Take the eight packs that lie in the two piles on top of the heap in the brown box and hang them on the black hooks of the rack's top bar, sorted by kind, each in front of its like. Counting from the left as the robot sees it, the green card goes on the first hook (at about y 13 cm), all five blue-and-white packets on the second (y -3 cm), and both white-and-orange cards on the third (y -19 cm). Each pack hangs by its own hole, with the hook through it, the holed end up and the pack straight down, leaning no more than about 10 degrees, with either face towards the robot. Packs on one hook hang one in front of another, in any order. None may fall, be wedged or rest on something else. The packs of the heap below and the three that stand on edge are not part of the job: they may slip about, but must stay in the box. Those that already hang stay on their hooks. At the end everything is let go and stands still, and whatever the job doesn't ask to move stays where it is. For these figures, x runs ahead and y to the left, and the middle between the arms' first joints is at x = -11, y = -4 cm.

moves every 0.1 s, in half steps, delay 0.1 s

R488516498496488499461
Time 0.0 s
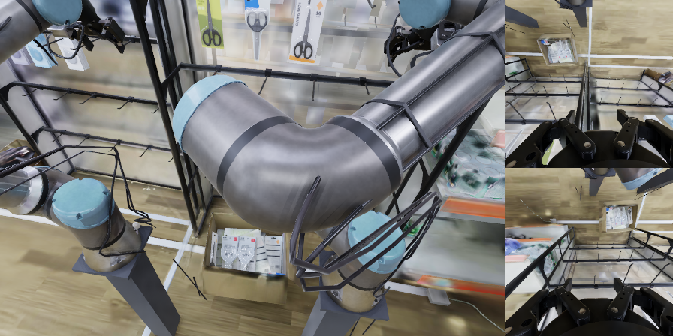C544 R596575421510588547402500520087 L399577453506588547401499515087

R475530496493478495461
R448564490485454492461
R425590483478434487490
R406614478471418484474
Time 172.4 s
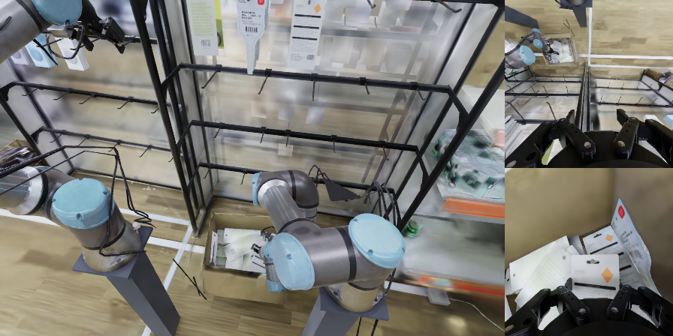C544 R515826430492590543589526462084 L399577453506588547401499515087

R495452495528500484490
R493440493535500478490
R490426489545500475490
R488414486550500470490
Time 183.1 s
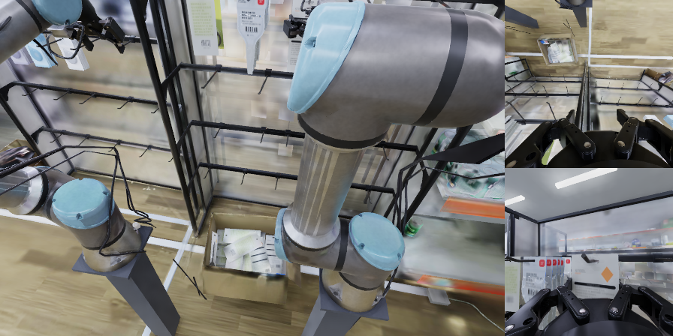C544 R538561473489496599599500511084 L399577453506588547401499515087

hold
hold
hold
R500500498500500500514
R500500498500500500505
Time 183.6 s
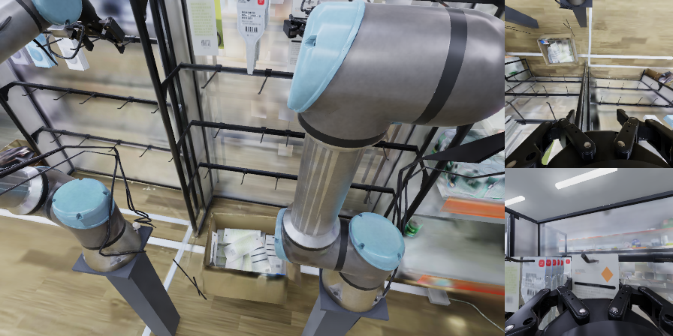C544 R538561474489496599599500511084 L399577453506588547401499515087

R500500498500500500505
R500500498500500500505
hold
hold
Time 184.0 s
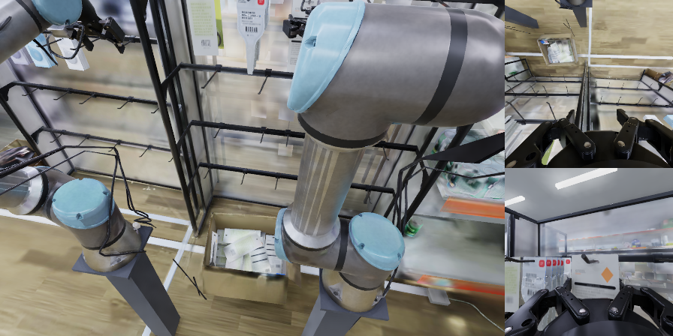C544 R538560473489496599599500511087 L399577453506588547401499515087

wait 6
R502500484
R505500467
R506502446
R506502430
R500508407
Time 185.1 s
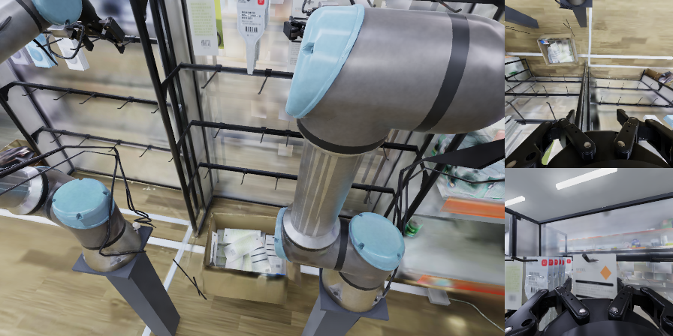C544 R538561469489496599599500511087 L399577453506588547401499515087

R493512388
R486518367
R480522353
R480520370
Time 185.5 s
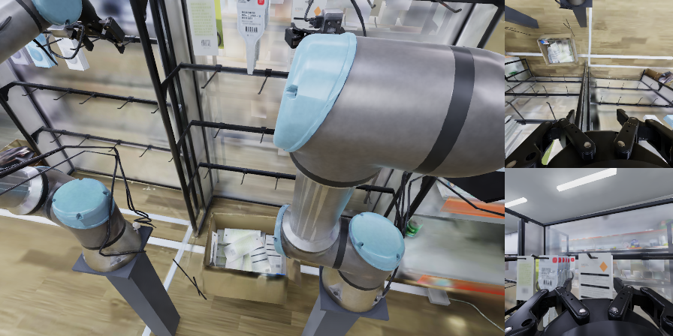C544 R538562455489496599599500511087 L399577453506588547401499515087

R481518390
R487514425
R493510455
R496506476
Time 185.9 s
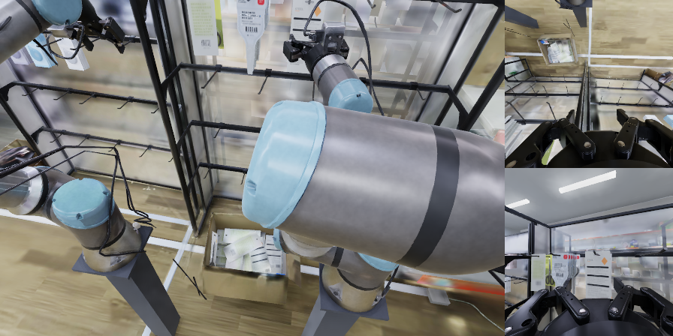C544 R535564442489496599599500511087 L399577453506588547401499515087

R498504488
R499502494
hold
hold
